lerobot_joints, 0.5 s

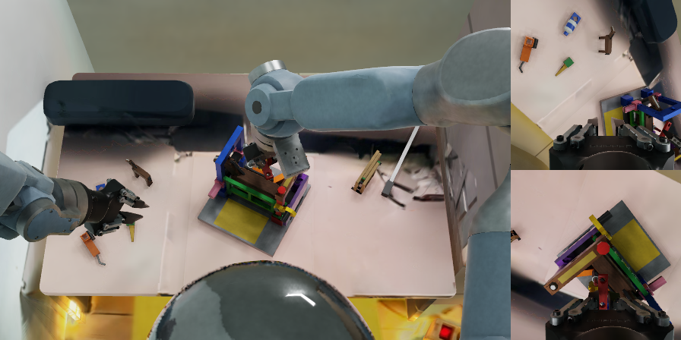R joints 42 74 -106 82 -26 27 -31, 534 -71 126, 17 5 -98, -26 97 1, 14. L joints -66 -72 149 -108 150 14 13, 447 155 174, 25 -44 -86, 64 -59 48, 21. Camera 5 8 1215, 43 -5 -90, -11 -99 0
{"right_j1.pos": 41.8, "right_j2.pos": 73.9, "right_j3.pos": -106.3, "right_j4.pos": 82.4, "right_j5.pos": -26.0, "right_j6.pos": 26.7, "right_j7.pos": -31.5, "right_grip.pos": 13, "left_j1.pos": -65.7, "left_j2.pos": -71.6, "left_j3.pos": 149.4, "left_j4.pos": -108.1, "left_j5.pos": 150.2, "left_j6.pos": 14.2, "left_j7.pos": 13.2, "left_grip.pos": 20}

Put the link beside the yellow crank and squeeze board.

{"right_j1.pos": 40.1, "right_j2.pos": 73.8, "right_j3.pos": -104.6, "right_j4.pos": 79.6, "right_j5.pos": -22.0, "right_j6.pos": 25.1, "right_j7.pos": -35.2, "right_grip.pos": 0, "left_j1.pos": -65.7, "left_j2.pos": -71.6, "left_j3.pos": 149.4, "left_j4.pos": -108.1, "left_j5.pos": 150.2, "left_j6.pos": 14.2, "left_j7.pos": 13.2, "left_grip.pos": 21}
